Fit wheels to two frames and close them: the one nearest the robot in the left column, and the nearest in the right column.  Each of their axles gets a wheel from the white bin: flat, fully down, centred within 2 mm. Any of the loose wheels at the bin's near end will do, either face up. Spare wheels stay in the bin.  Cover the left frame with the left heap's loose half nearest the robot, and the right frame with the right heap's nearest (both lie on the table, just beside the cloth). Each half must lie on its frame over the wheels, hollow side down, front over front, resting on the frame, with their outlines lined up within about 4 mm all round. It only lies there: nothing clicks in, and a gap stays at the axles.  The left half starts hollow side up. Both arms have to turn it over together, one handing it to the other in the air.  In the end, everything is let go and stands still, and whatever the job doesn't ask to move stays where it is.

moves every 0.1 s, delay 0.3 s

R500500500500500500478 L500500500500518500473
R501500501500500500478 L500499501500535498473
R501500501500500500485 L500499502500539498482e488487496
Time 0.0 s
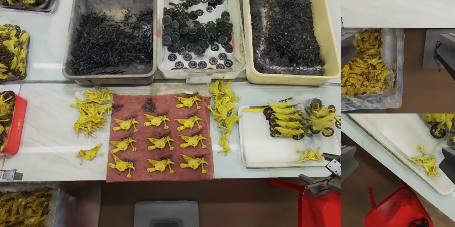C571 R606672264499595530575480564082e653629228 L372674257499600497600501500083e334626233

Re510487498 L500499502500538499500e486482496
Re512485498 L497497502500538499500
R503498502 L499497502500538498500
L500498502501520499500
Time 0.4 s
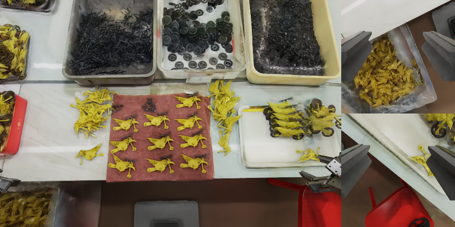C571 R606672264499595530575480563060e653629227 L373674257499600496590500457055e333625232

L500499501501503499500e494492497
Le493492497
L498498502
L499498502
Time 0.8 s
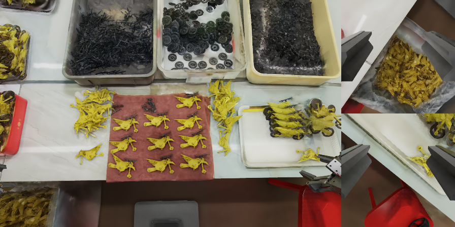C571 R606672264499595530575480564060e655626227 L372674257498600496559498419055e331622232

L500499502
hold
hold
L507502503e505501504
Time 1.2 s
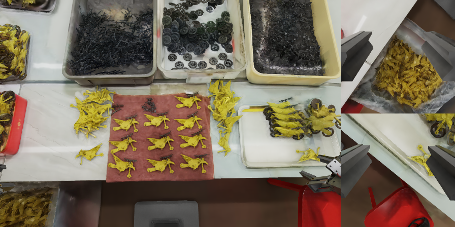C571 R606672264500595530575480564060e656625227 L372674257499600497559498419055e330621231

L527511511498500497500e517506515
L553521522496501495500e533510526
L573529528496502495500e549512534
L584533531498503497500e560511536
L588535531500504499500e569507534
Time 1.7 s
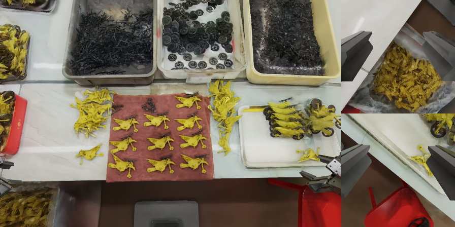C571 R606672264500595530575480564060e656625227 L380677260501600495560495420055e335622235

L584531529503505502500e571502528
L572525525506505503500e565499519
L556517520507505503500e552497512
L535510512505504502500e533497506
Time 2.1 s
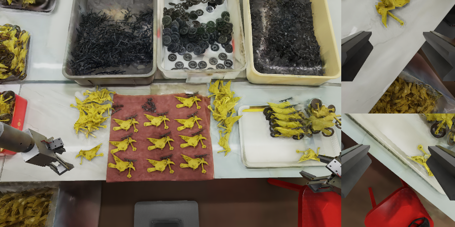C571 R606672264500595530575480564060e656625227 L412691273504600492557492418055e358625248

L514503504e513499502
L503500501
hold
hold
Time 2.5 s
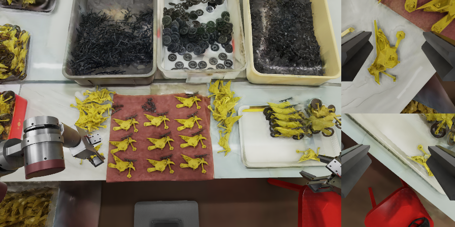C571 R606672264500595530575480564060e656625227 L432698280500600499552499414055e377625254

hold
L498511502e499503498
L494530505499502500500e495510494
L492534504e495512493
L494518501e497507496
L498505500
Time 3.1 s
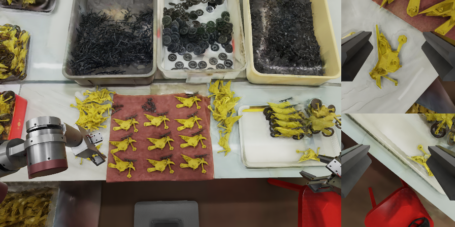C571 R606672264499595530575480564060e656625227 L433699281500600500551500414055e377625254

hold
hold
hold
L500501499
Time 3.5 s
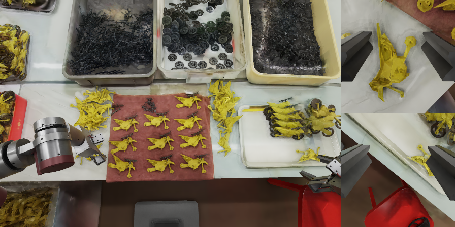C571 R606672264499595530575480564060e656625227 L430708282500600499550499414055e376628252

L499502499
L499502499
L499502499
L499503499501501500500
L499503499
L499503499
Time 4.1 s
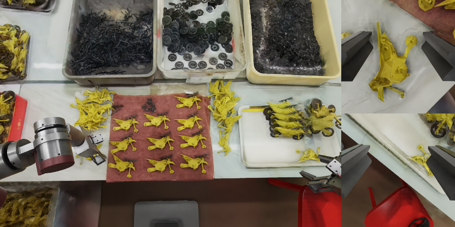C571 R606672264499595530575480564060e656625227 L430708282500600499550499414055e376628252

L500502500
L500502500
hold
hold
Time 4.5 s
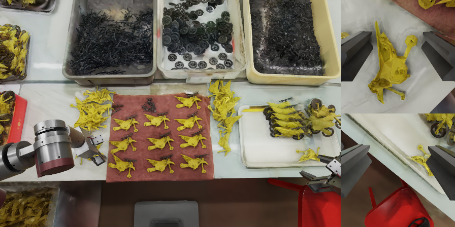C571 R606672264499595530575480564060e656625227 L430709282500600500549500413055e375629251

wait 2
L500500499500500500480
L500500499499500500480
L499500500499500500488
L500500500500500500493
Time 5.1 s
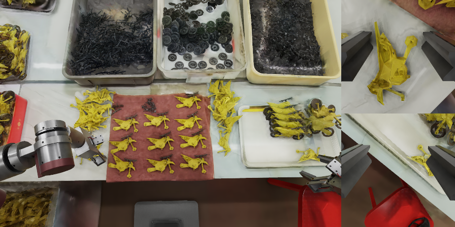C571 R606672264499595530575480564060e656625227 L430710282500600500549500413052e375629251

L500500500500500500493
L500500500500500500493
L500497500
L500495500
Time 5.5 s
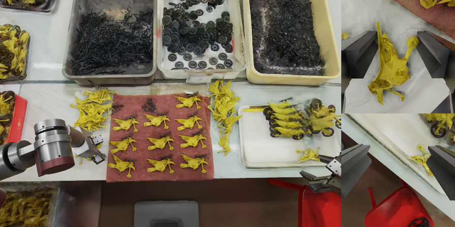C571 R606672264499595530575480564060e656625227 L430710282500600500549500413044e375629251

L500488500
L500482500
L500478501
L500478501
L500487501
L501496501
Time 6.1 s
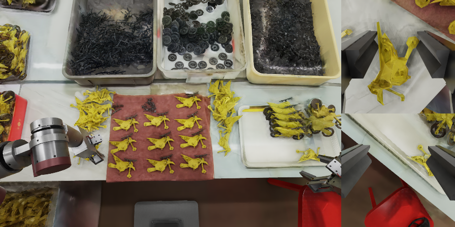C571 R606672264499595530575480564060e656625227 L430706281500600499549500413044e375628252

hold
hold
hold
Re500500500
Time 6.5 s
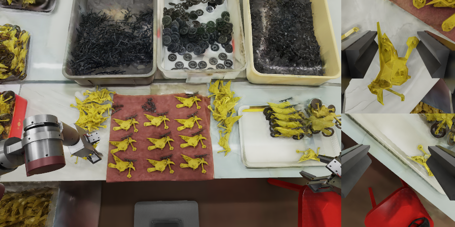C571 R606672264499595530575480564060e656625226 L430700282500600500549500413044e375625253

R501499499e502499497
R502499497499499501500e506498491
R504498497499498503500e510497485
R506497496499498503500e513495480
R508496495498498503500e514491479
R509493498499497503500e515487477
R511490500500497503500e516483475
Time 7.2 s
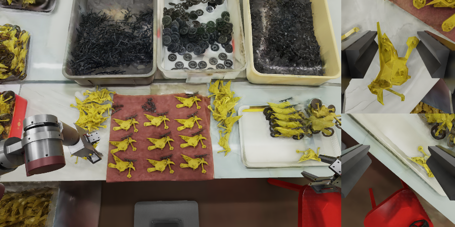C571 R607671263496595530574482565060e658624223 L430700282500600500549500413044e375625253

R513485502501496503500e516478474
R514481505502495502500e516473474
R513477508503494501500e514467478
R511471513504492500500e512462481
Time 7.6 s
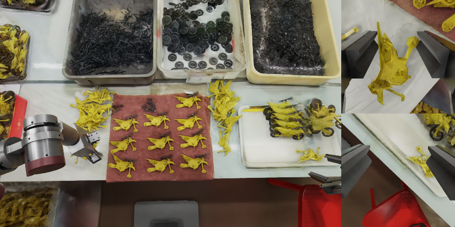C571 R610667264489595530570486570060e665618213 L430700282500600500549500413044e375625253

R509468517505491498500e509457486
R504462524508489498500e506454489
R497460527509487497500e501456496
R488458530509485496500e497454503
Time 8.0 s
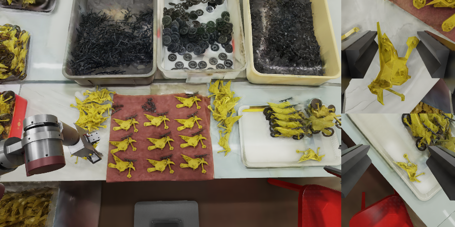C571 R614655269484593534562483577060e670605205 L430700282500600500549500413044e375625253

R478460532509483496500e493453511
R467462534509481497500e489456518
R455462535509479497500e484459525
R445468533509479498500e480464531
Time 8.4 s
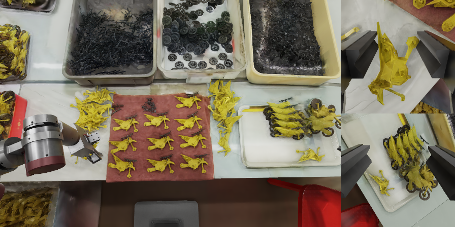C571 R610637282478587544543468584060e670585204 L430700282500600500549500413044e375625253

R435473531508478500500e477470535
R428476528508478501500e475477539
R423481523507479503500e473485540
R421486519506479505500e472493540
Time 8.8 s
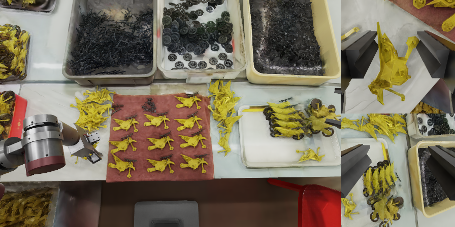C571 R593622295468581548518455588060e665571212 L430700282500600500549500413044e375625253

R421489515506480507500e472500540
R425492510505483508500e473505537
R429493507504485509500e473509535
R437494505503487509500e475512531
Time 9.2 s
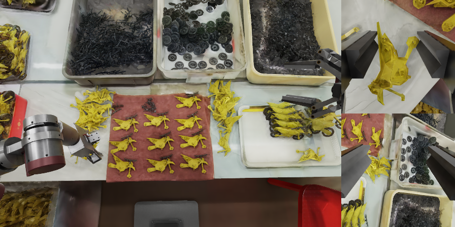C571 R557610307446572544490443582060e653564230 L430700282500600500549500413044e375625253

R443495504502489509500e476515528
R451496503501491508500e479516524
R460497502501493508500e482515519
R470498501501495507500e487512513
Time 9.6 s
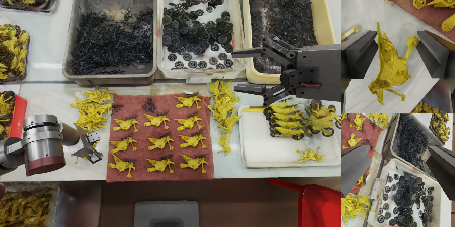C571 R528605310428560535482435574060e643567243 L430700282500600500549500413044e375625253

R479499501500497505500e490510510
R488500501e493506506
R496501501e497502502
hold
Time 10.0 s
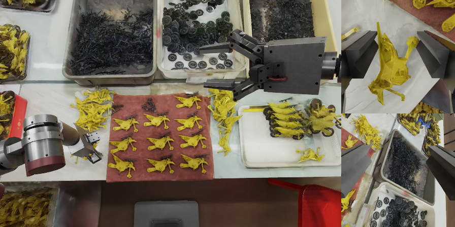C571 R513603311419551529482432571060e636573250 L430700282500600500549500413044e375625253

hold
hold
hold
L504500499499498499490e501500500
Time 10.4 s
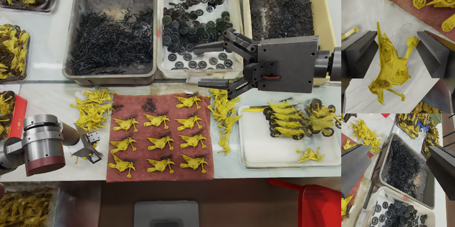C571 R511602311418550529483432571060e635574251 L430700282500600500549500413044e375625253

L518500496497494494490e501500500
L536497492495489488490e501501500
L554492489492484482490e501501500
L567484488488479477490e501502500
L578472490483475474490e502502500
L584458494480472472490e504502500
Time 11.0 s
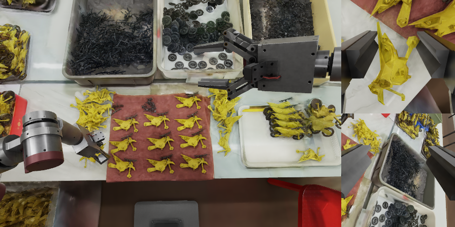C571 R511602311418550529483432571060e634574251 L440699279512599495559488420043e376625253

L587442501476469469490e503503499
L581429512473468468490e502503499
L571419524469468469504e503502500
L558413534467470469500e504502500
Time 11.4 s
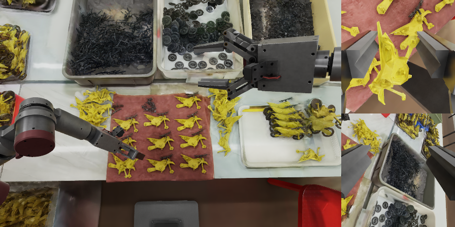C571 R511602311418550529483432571060e634574251 L469688276548586485572451451043e377626253

L543410545466471470490e504502500
L526415552466474471490e504502500
L513424555468478473504e504502500
L502436554471481477500e504502500
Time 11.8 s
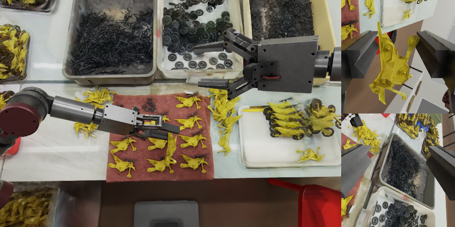C571 R511602311418550529483432571060e634574251 L502650289591541491542412523043e378627253

L496450547476485481490e503502500
L493466536483490485490e502501500
L495481521490494491504e501501500
L498493508496498497500e500501500
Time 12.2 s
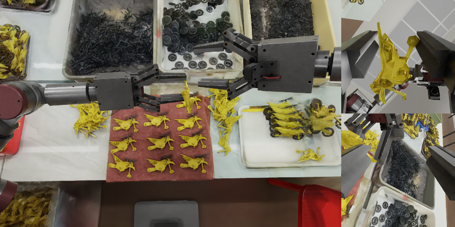C571 R511602311418550529483432571060e634574251 L507620311599505512496427568043e379628253

L499500501500500500490
hold
L500500500500500500504
hold
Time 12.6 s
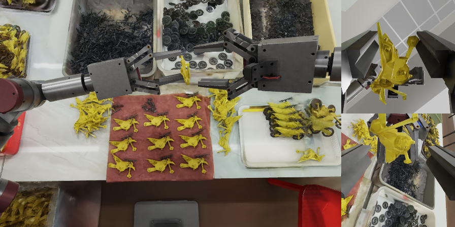C571 R511602311418550529483432571060e634574251 L505613319598496519482438576043e379628253

L508494498500499499490e503499501
L521483494e509495503
L524480491501499499504e511493504
L513487494e505496502
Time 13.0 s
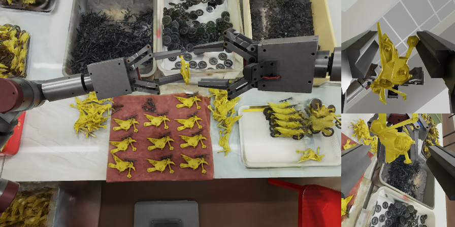C571 R511602311418550529483432571060e634574251 L506612319598496520482438576043e380628253

L503497498501500500490
hold
L500500500500500500504
hold
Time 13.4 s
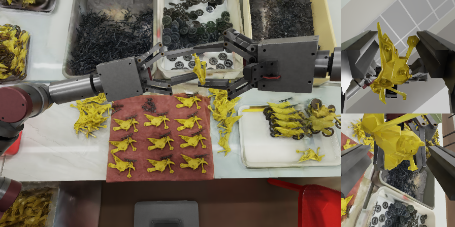C571 R511602311418550529483432571060e634574251 L512607316598494520481437575043e382626254

L500501501500500499490
hold
L500501500499500500504
hold
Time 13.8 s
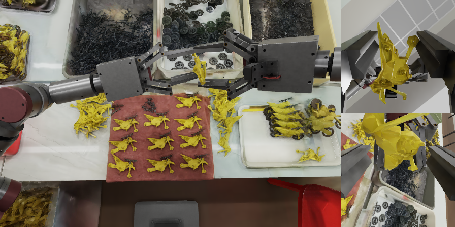C571 R511602311418550529483432571060e634574251 L512607316598494520481437575043e382626254

L500500501500500500490
hold
L500500500500500499504
R500500499500500500471
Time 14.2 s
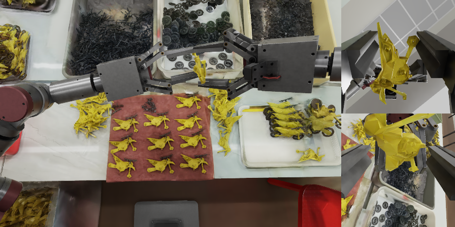C571 R511602311418550529483432571060e634574251 L512607317598494521480438576043e382627253

R500500499500500500471 L500500500500500500490
R500500500500500500482
R500500500500500500493 L500500501500500500504
R500500500500500500493
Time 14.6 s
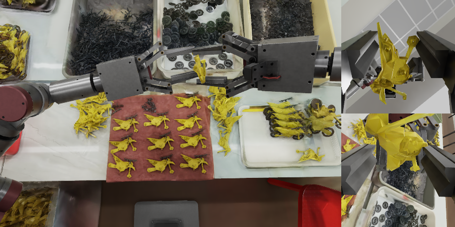C571 R511602311418550529483432571045e634574251 L512606317598494521480437575043e383627253

R500500500500500500493 L500500500500500500490
hold
L500500500500500500504
hold
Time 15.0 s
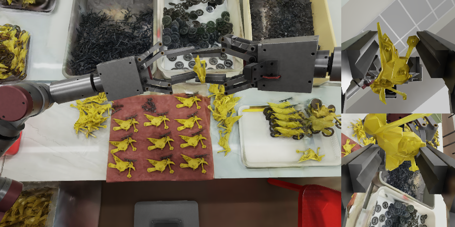C571 R511602311418550529483432571039e635574251 L512607317598494521480437575043e383627253

L500500500500500500490
L500500500500500500521
L499500500500500500522
L499500500500500500516
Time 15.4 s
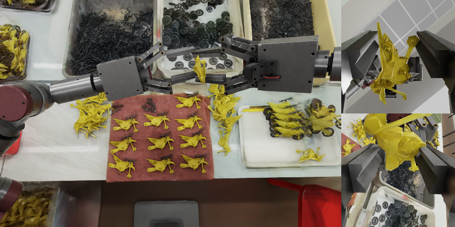C571 R511602311418550529483432571039e635574251 L512607317598494521480437575043e383627253

hold
L499500500
L498500499
L497500500
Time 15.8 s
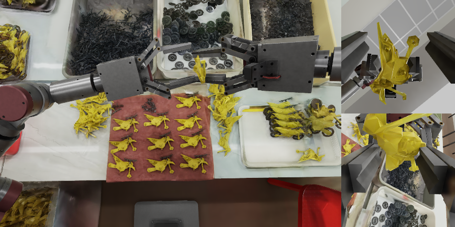C571 R511602311418550529483432571039e635574251 L512607317598494521480438576063e383627253

L497500500
L498500500
hold
hold
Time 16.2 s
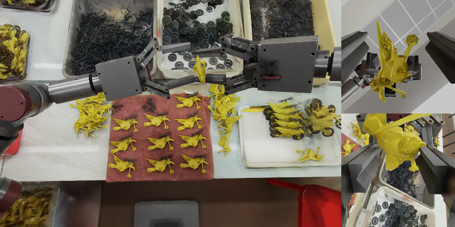C571 R511602311418550529483432571039e635574251 L512606317598494521480438575063e382627253

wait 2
L499502501501500501500e499500500
L495506505503498503500e497499500
L490511512506496507500e494498501
L485515519509495510500e492497501
L480516524512493512500e490495502
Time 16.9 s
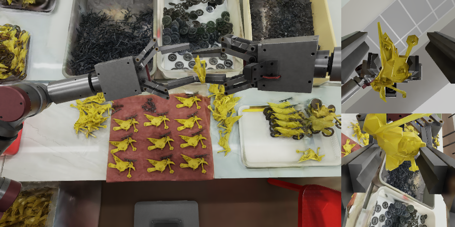C571 R511602311418550529483432571039e635574251 L511607317598495521480437575063e381627253

L475516529514492514500e487495501
L468514534516491515500e486494501
L464509537517489515500e485494501
L462504538517489515500e485494501
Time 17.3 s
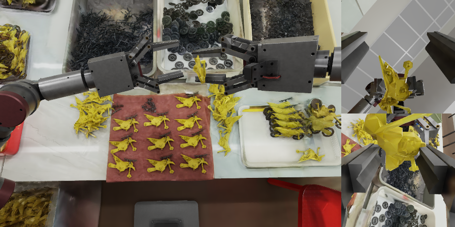C571 R511602311418550529483432571039e635574251 L504614325595506529485425564063e377626254

L460499537517489515500e486493501
L460493535517489514500e486493500
L462489531516490512500e487494500
L467487526514491510500e489495499
